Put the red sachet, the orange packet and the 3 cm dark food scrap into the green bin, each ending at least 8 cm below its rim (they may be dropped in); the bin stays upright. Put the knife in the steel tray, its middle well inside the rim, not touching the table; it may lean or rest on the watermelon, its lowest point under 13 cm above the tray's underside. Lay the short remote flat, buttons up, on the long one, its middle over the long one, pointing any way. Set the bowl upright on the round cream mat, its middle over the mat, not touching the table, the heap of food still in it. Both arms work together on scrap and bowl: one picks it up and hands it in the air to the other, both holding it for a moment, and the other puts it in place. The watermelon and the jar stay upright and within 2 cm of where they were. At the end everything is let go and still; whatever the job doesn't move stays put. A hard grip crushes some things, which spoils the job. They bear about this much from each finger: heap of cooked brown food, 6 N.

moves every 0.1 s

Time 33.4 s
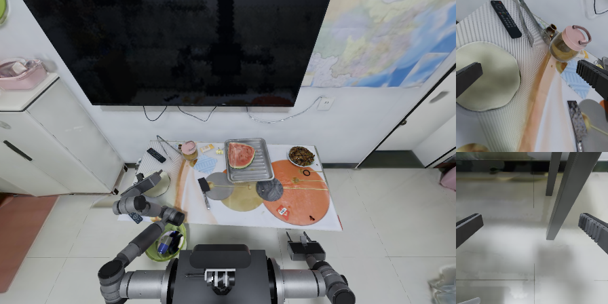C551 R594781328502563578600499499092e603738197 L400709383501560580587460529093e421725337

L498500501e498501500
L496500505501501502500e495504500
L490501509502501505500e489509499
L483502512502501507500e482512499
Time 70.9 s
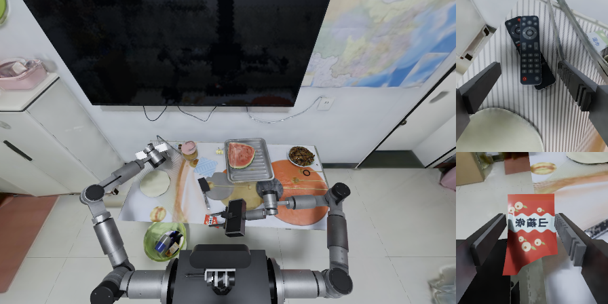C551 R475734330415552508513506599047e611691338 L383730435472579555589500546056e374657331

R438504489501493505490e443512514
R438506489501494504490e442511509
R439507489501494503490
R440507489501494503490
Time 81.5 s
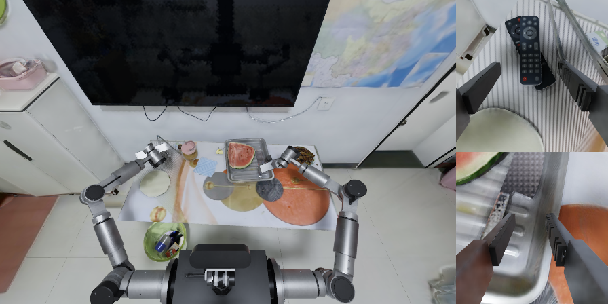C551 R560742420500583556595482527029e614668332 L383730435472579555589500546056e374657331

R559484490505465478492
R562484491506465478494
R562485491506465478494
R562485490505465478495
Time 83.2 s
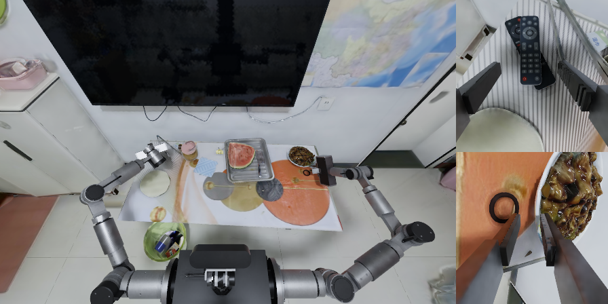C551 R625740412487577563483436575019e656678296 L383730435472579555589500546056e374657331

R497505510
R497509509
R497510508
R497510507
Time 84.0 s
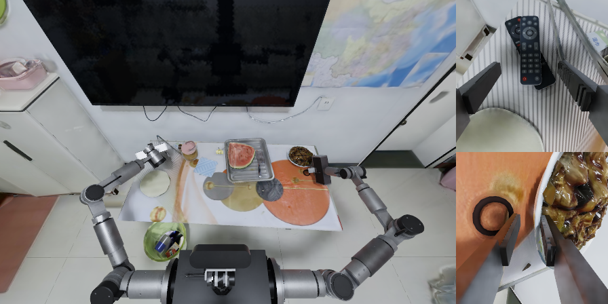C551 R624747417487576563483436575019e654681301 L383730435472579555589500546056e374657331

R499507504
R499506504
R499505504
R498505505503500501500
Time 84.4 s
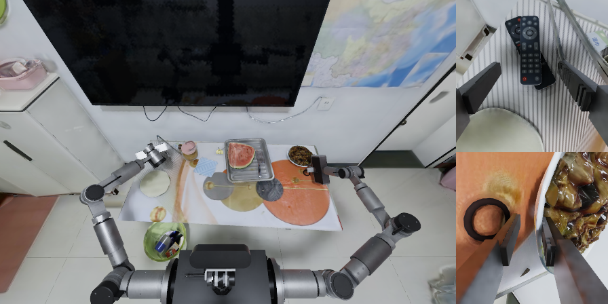C551 R623749420486575564484434574019e653682302 L383730435472579555589500546056e374657331

R498506507504500501500
R499507506503500501500
R498506506503500501500
R498505506
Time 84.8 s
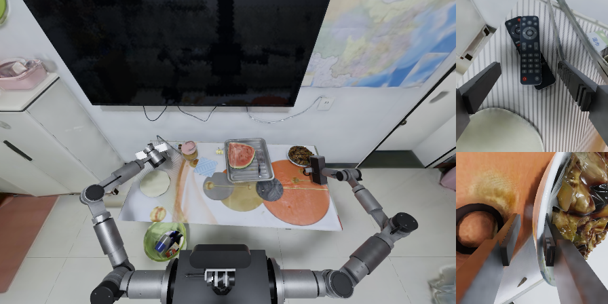C551 R622751422485572567485431571019e653684303 L383730435472579555589500546056e374657331

R499505505502500500500
R499502504501500500482
R499498504500500500482
R499498502500500500491
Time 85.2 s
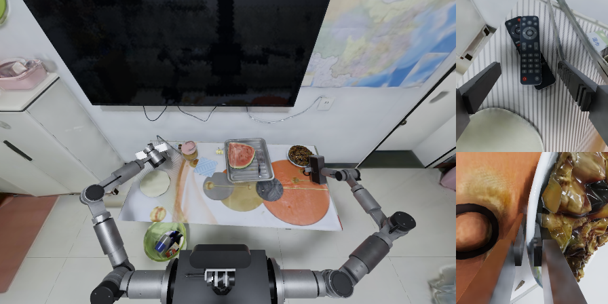C551 R622752424485571568485430570007e653684304 L383730435472579555589500546056e374657331

R500500500500500500495
R500500500500500500495
R500499501500500500495
R500498500
R499496499
R500491498
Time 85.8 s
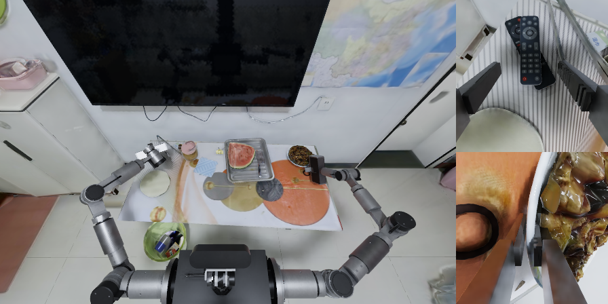C551 R622752423485572568485431571007e653684303 L383730435472579555589500546056e374657331

R500488497
R496485492
R493481488
R487479481
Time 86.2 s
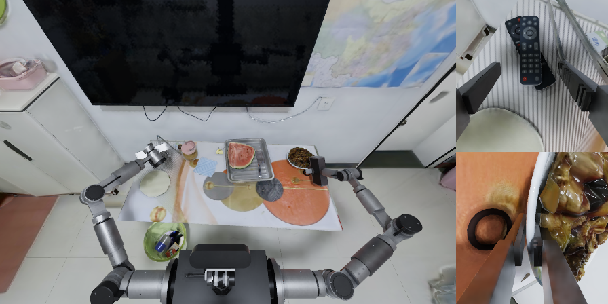C551 R621749419486574566484433572007e654682301 L383730435472579555589500546056e374657331

R484480475
R479484467
R475486463
R472488461
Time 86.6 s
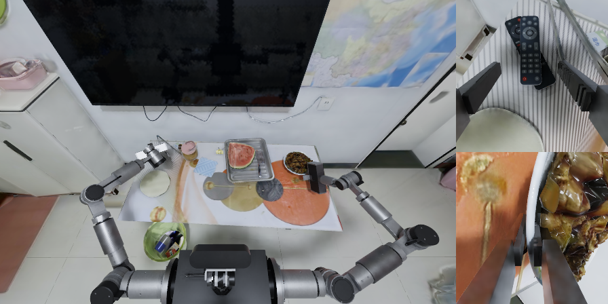C551 R611744404486574566485433572007e657677292 L383730435472579555589500546056e374657331

R471489461
R466492465
R464492470
R458493475
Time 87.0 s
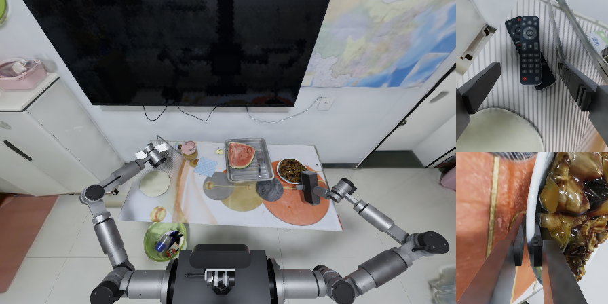C551 R595741387486574566485433572007e657674289 L383730435472579555589500546056e374657331

R454494479
R452496485
R448496488
R446497489 L504499495500500498492
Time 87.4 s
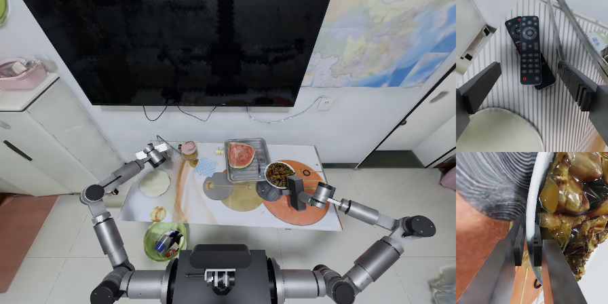C551 R575740380486574566486432572007e648667302 L384730435472579555589500546054e373656330

R446497489 L507498491499500496492
R446497489 L515494480499500492488
R446498489 L522492470499500488491
R446498489 L528488461498499484487
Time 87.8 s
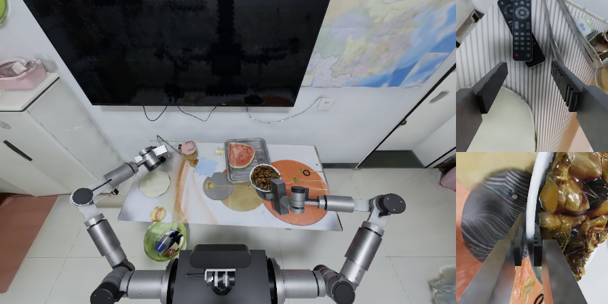C551 R552740375486573566485432572007e629660318 L391727425483583553588488546041e366653325

R446498489 L532486455498499482490
R446498489 L534485453498499482487
R445498489 L534485452498499481490
R446498492 L534486452498499481488
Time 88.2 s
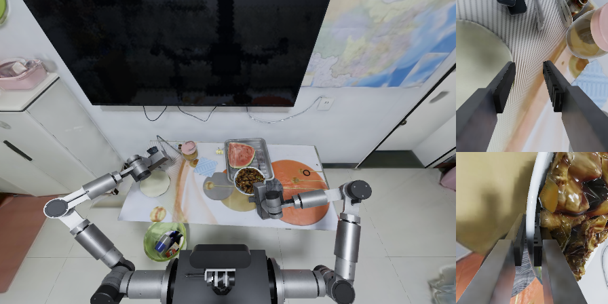C551 R530739371485573566484432572007e605657330 L405722404506587550581467548025e354650314

R447498495 L534486453498499482491
R447498498 L536487454498499482495
R447498500 L538489456499500482500
R447499502 L541493459499500484500e487499481
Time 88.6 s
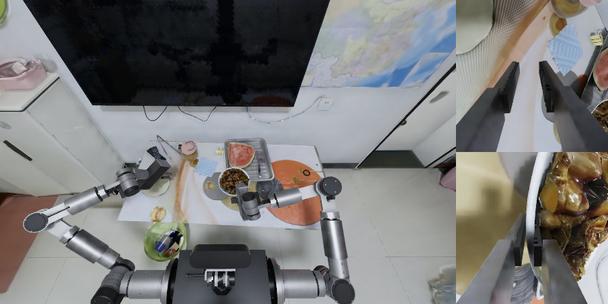C551 R507739370485573567485432571007e583658333 L421717384528584547569448551020e344652305

R448499505 L543496461498499486500e494495486
R448498505 L544500465499499487500
R448498505 L544504470499500488500
R452499505 L537510481499501492500
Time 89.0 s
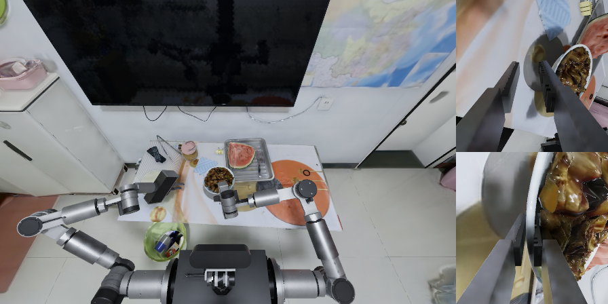C551 R488739373485573567485432571007e565661333 L437718371541579545558439553019e343651302

R455499505 L530514490500501494500
R464499503 L520516499500500497500
R472499503 L514518506
R481499502 L508514506
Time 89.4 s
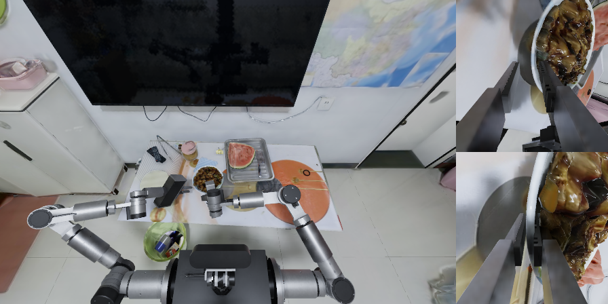C551 R472739374485573567484432571007e551665329 L448725369546577545556436553019e348650308

R488499502 L504509503
R495499501 L502503502
R499498501
R499498501
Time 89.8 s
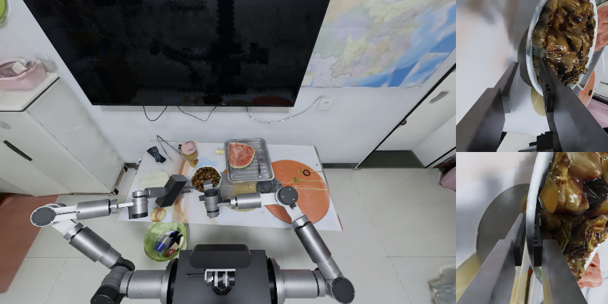C551 R470739374485573567484432571007e549666329 L448726370546577545556436553019e349651309

R499498502
R500498502
R500498501
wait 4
L500506505501500496500
L499511509501500493500
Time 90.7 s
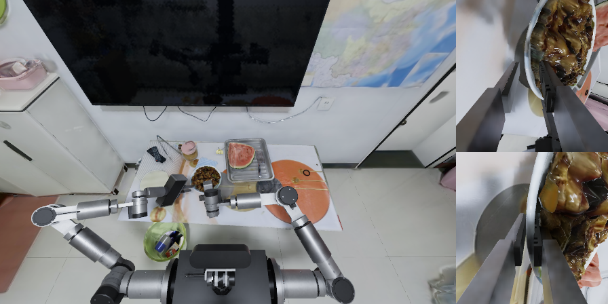C551 R470739374485573567484431571007e549666328 L448727372549574546553433552019e348653310

L501512509501499496500
L505511507
L506511505
L505510505
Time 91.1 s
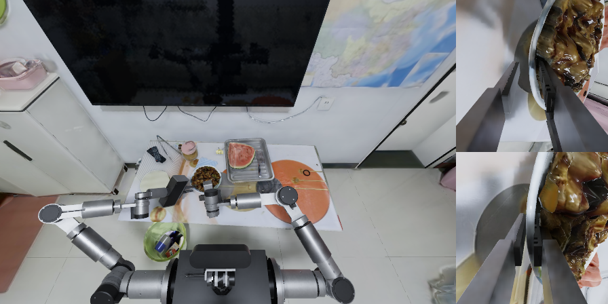C551 R470739374485573567484431571007e549666328 L450732374550573546551432552019e347657313

L504509504
L503508502
L503508502
L503507503
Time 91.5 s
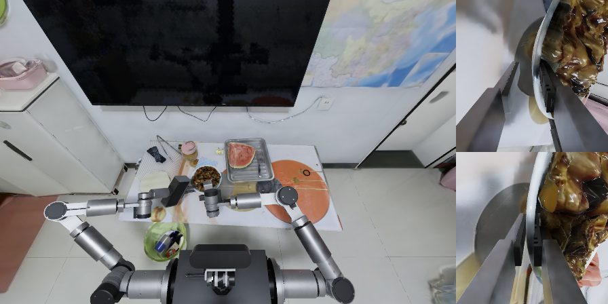C551 R470739374486573567484431571007e549666328 L452735375550573546551432552019e349659316

L503506503
L503506503
L504506504501500499500
L505506504502500497500
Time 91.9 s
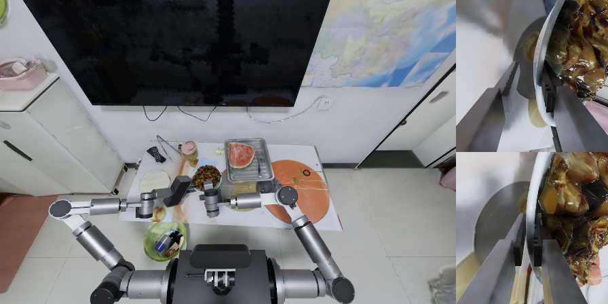C551 R471739375486573567485431571007e549666328 L453737377551572547551431552019e349661318

L505506504502501497500e493524507
L504506505e495523508
L504506504501500499500
L504505504502499499500
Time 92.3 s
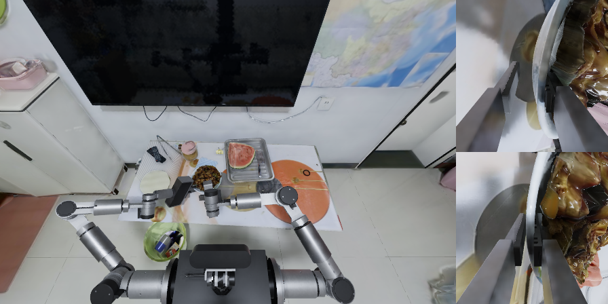C551 R470739374485573567485431571007e549666328 L456740379553569548549428550019e348669321

L503501504501499499481
L503498503500500500481
L501498501500500500491
L500499500500500500493e498507501
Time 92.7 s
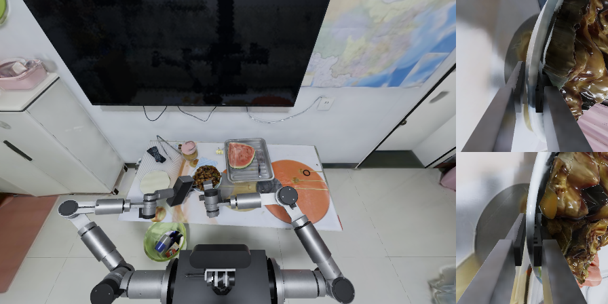C551 R470739374485573567485431571007e549666328 L457740380553569549549427549008e348670322

L501500500500500500493e498507501
L500501500500500499493
hold
hold
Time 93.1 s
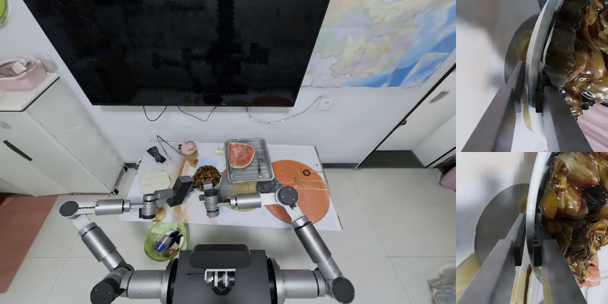C551 R470739374485573567484431571007e549666328 L456740380554568549548427549008e348672322

hold
hold
R501502499500500500514 L500498500
R501503497500500500508 L500497500
R501504496500500500507 L500498500
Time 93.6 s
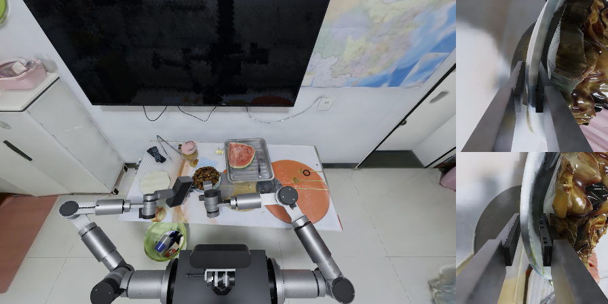C551 R470738374484572568485430570016e549666328 L455741379552570548548429552008e348672322

R501504497 L502495500
R502499493499500499500 L502496500
R503494490497500499500 L502497500
R503489488495500499500 L502498500e499508502
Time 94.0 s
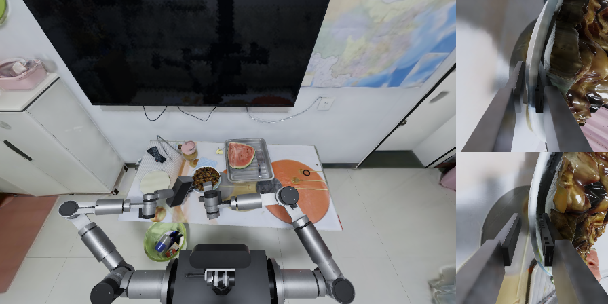C551 R470737371485573566484432572018e550664328 L455741379553570548548429551008e348672322

R504485486493500498500 L501498501e498510502
R505481484496500499500 L497499500
R504480482 L492498501500500500493
R507484485 L481498502500498500493
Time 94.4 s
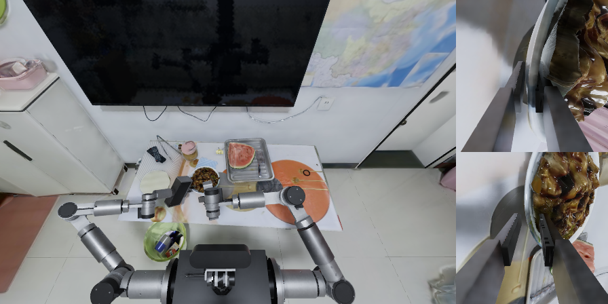C551 R472728366485576564484435574018e552659326 L453741379552570548548429551008e345674320

R509489489 L472498502500497500493
R520485487499500499521 L462499502500495501493
R529479482499500500521 L455499503500495501493
R540481487500500500537 L452499503500495500493
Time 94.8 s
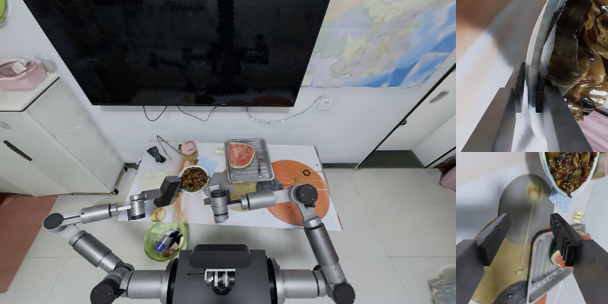C551 R481721360485576563484435574043e560653326 L436741380548572551547430554008e336677310

R548485491500500499526 L451499503500494500493e474519466
R550489496499501500522 L451499503500494500493
R549492498499501500509 L451499503500494500493
R534496499 L452499503500495500493
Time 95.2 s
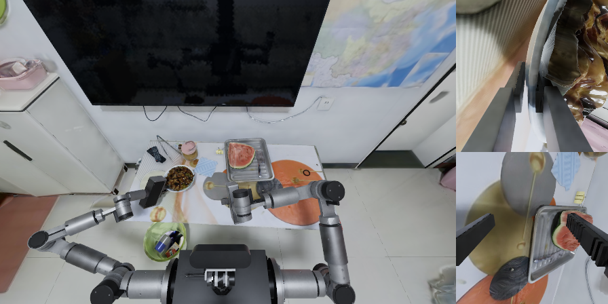C551 R499716358486576563484435574069e576648327 L418741381544572554543431558008e327683298

R522498499 L450499503500495500493
R510500499 L451499503499494500493
R503501499 L451499503499494501493
L454501502500495501493
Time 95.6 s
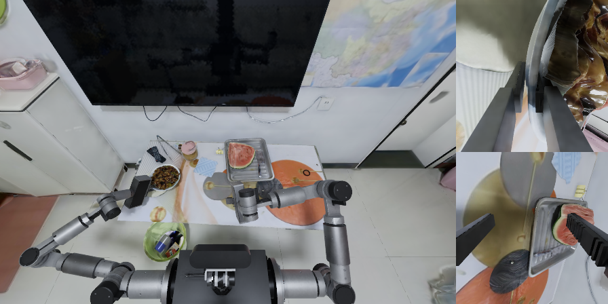C551 R504716358486576564484435574069e581647327 L395742383538573556540432562008e322691285

L457503502500496500493
L464506502
L470509501500498500493
L478511500
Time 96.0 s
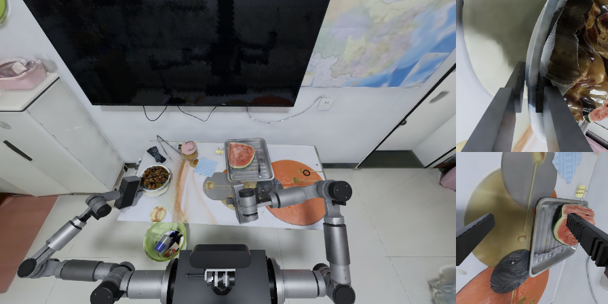C551 R504716358486576563484435575069e581647327 L381745384535574558538432563008e320696278

L483513500
L490512500
L495510500
L497508500
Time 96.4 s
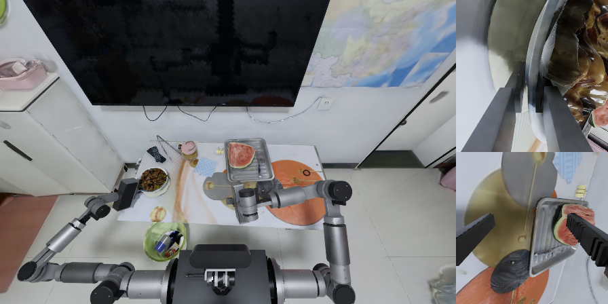C551 R504716358486576563484435575069e581647327 L377750384535574557537433564008e320698276

L498506500
L499504500
L499503500
L499502499
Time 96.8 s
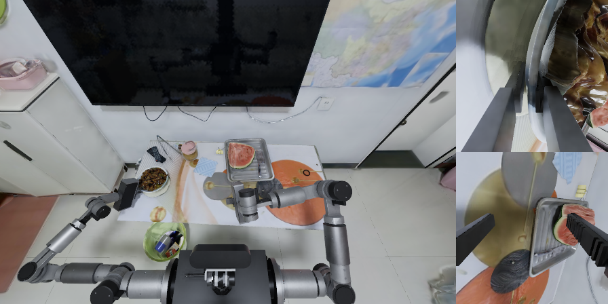C551 R504716358486576563484435575069e581647327 L378751385536572559536431563008e320699275

L499501499
L499501499
L499501499
L498501499
hold
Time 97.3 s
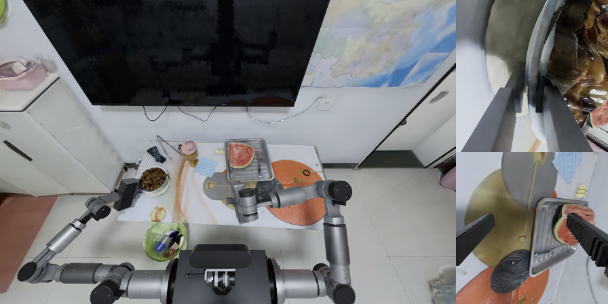C551 R504716358486576563484435575069e581647327 L377751385536572559536431563008e320699275

hold
hold
L499502498500500500514
L498504497500500500511
L496498494499499500506
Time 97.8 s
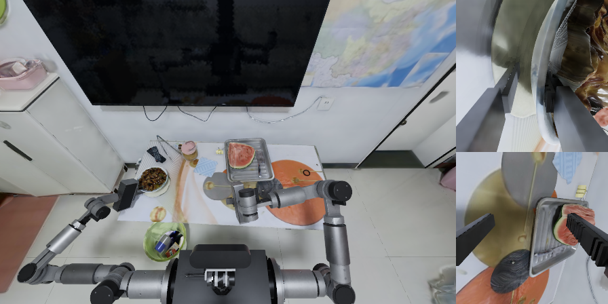C551 R504716358486576563484435575069e581647327 L376751384535573559537431562019e320699274

L496492492
L495486490497499501500
L493484488494500503500
L492480487496500501500
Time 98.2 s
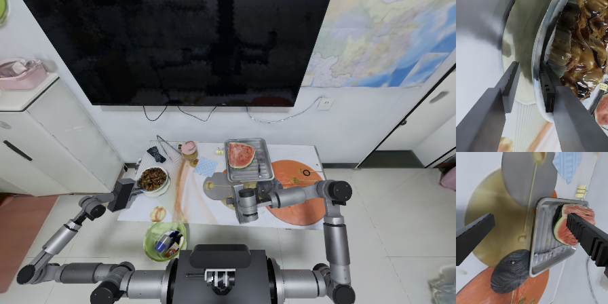C551 R504716358486576563484435575069e581647327 L373745380533576555540435565019e320699274

L493478485
L495481489500499499505
L496488493500499500505
L494482489500499500531
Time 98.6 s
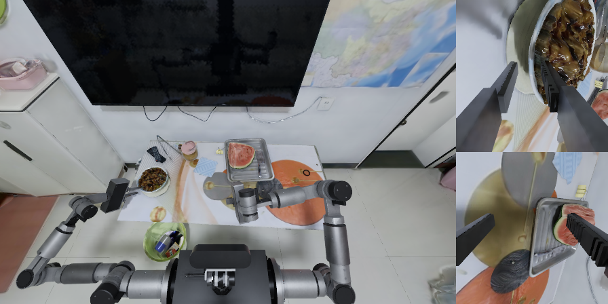C551 R504716358486576563484435575069e581647327 L371739376532577556540436565023e320701272

L491474484500499499529
L490471483500500499527
L491471483500500499514
L494479488
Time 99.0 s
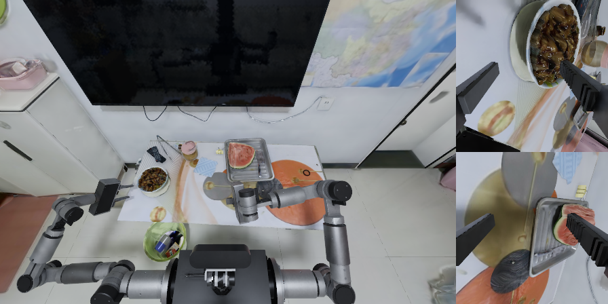C551 R504716358486576563484435575069e581647327 L367727369533576556540436565060e320703270

L496487492
L498494496
hold
hold
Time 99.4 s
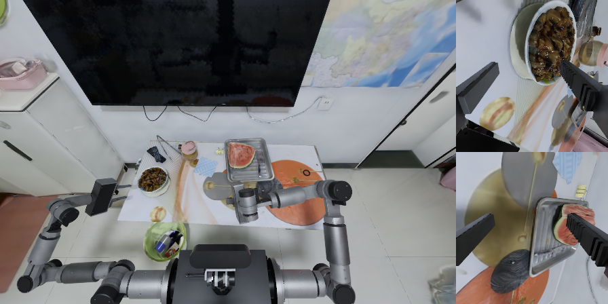C551 R504716358486576563484435575069e581647327 L366724367533576556540435565060e320703270

hold
L506501502500501502500
L512501504502503504500
L525502508505508508495
L536503512508512511495
